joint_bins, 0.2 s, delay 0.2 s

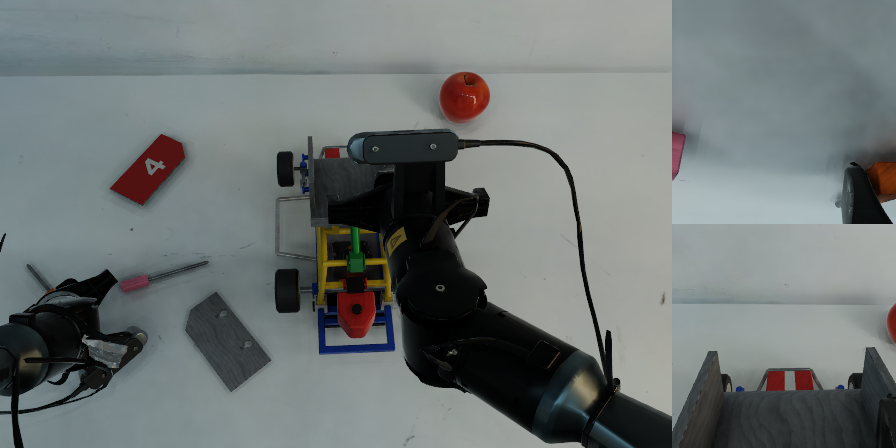R joints 45 102 -78 -78 40 92, 441 -42 242, 92 4 -40, 5 -100 0, 5. L joints -3 109 -49 82 31 55, 388 383 16, 45 49 -75, -73 69 1, 24. Camera 97 23 684, 53 0 -85, -1 -100 0

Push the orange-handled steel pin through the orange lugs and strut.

128 128 128 128 128 128 0 128 128 128 128 128 128 63
